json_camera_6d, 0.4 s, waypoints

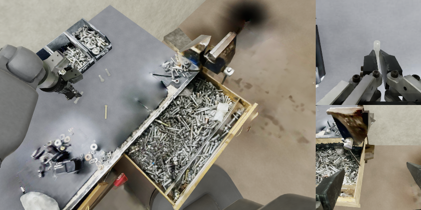R 565 -167 572, -70 -22 68, 53 -80 28, 88. L -324 -42 708, 5 17 98, 71 69 -15, 8. Camera 713, 0 -33 -94
{"right": {"position": [0.565, -0.167, 0.572], "rotation": [-0.480, -0.560, -0.676, 0.530, -0.799, 0.285], "gripper": 0.088}, "left": {"position": [-0.324, -0.042, 0.708], "rotation": [0.701, -0.708, 0.088, 0.712, 0.686, -0.153], "gripper": 0.008}}

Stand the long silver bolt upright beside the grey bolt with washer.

{"right": {"position": [0.565, -0.167, 0.572], "rotation": [-0.480, -0.560, -0.676, 0.530, -0.799, 0.285], "gripper": 0.088}, "left": {"position": [-0.310, -0.071, 0.708], "rotation": [0.563, -0.809, -0.172, 0.804, 0.584, -0.114], "gripper": 0.000}}
